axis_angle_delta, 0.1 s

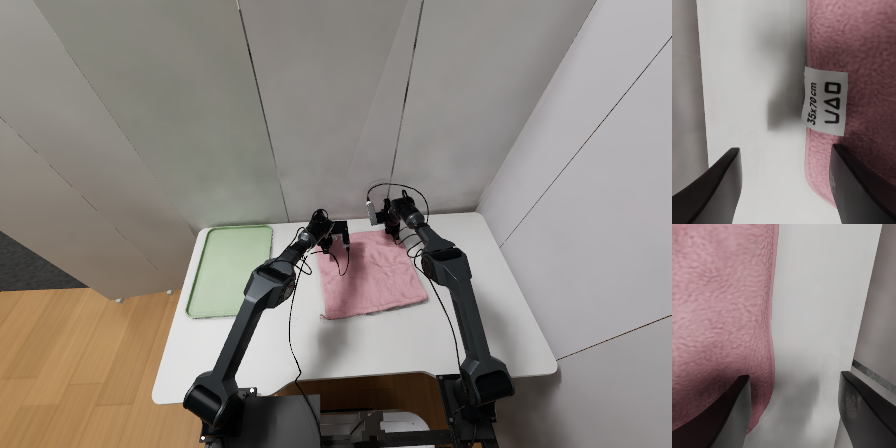R 592 -199 28, 38 5 -92, 92 12 38, 50. L 559 52 30, 48 0 -87, -87 -10 -48, 50. Camera -88 29 911, 62 -2 -79, -5 -100 -1

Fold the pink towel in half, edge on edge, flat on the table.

right position: -0.1 0.0 -1.3; rotation: 0.13 0.92 -0.38 0.5; gripper: 5.0
left position: 0.0 0.4 -1.4; rotation: -0.24 0.43 0.87 0.6; gripper: 3.3
